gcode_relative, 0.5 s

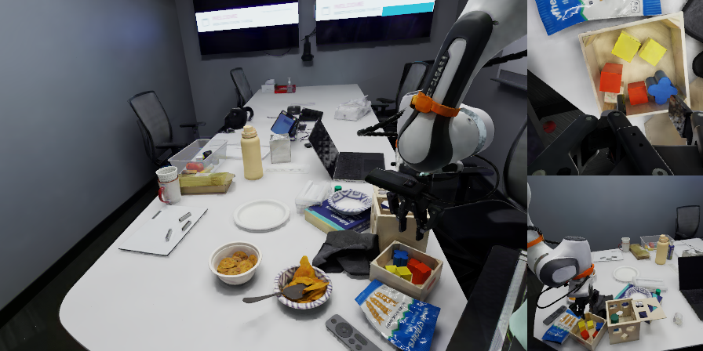R 290 -129 152, -6 2 -100, 96 -28 -6, 45. Camera 86 544 626, 67 -62 -42, -71 -70 -8

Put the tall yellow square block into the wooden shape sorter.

G91 G1 X-9.6 Y16.0 Z-27.5 A-0.1 B0.3 C-8.6 S45.4
